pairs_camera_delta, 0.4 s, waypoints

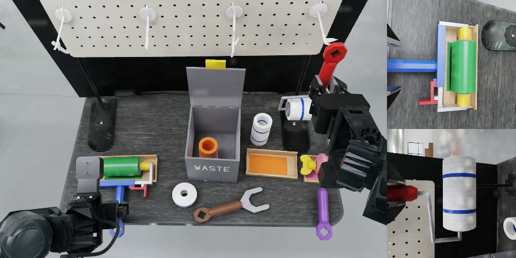R 257 -88 652, 4 -63 77, -100 1 6, 22. L -201 194 813, 4 8 100, 100 -4 -4, 56. Camera 865, -5 -52 -85

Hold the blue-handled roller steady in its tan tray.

R: position x=+0 y=-15 z=+15 rotation rx=+0.2 ry=+0.0 rz=+0.0 grip=-22 | L: position x=+1 y=+3 z=+15 rotation rx=+0.0 ry=-0.1 rz=+0.0 grip=-1
